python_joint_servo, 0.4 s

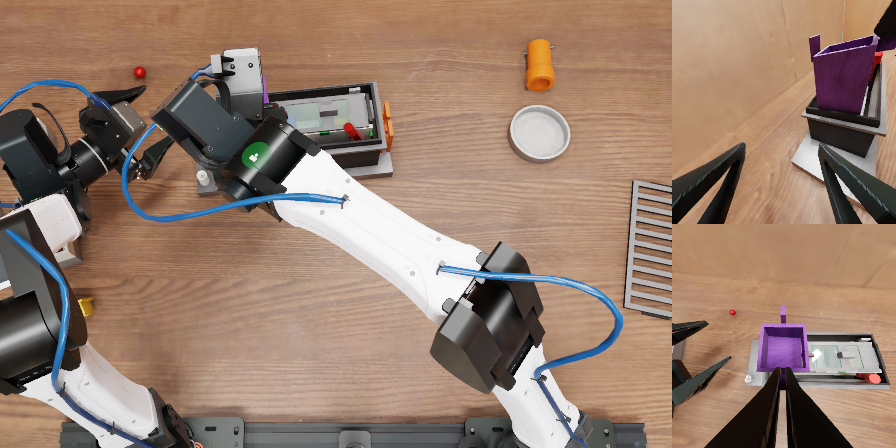R joints 54 126 120 -50 30 37, 401 144 196, 69 9 -72, 12 -99 -1, 6. L joints 24 109 50 30 64 45, 441 279 129, 71 -67 -21, -70 -65 -29, 74. Camera 28 35 895, 31 -1 -95, 0 -100 1
right.servo_j([0.934, 2.207, 2.100, -0.867, 0.518, 0.653])
right.gripper.move(0.006)
left.servo_j([0.410, 1.911, 0.877, 0.521, 1.122, 0.780])
left.gripper.move(0.074)

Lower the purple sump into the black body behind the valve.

right.servo_j([0.935, 2.204, 2.046, -0.817, 0.521, 0.661])
right.gripper.move(0.000)
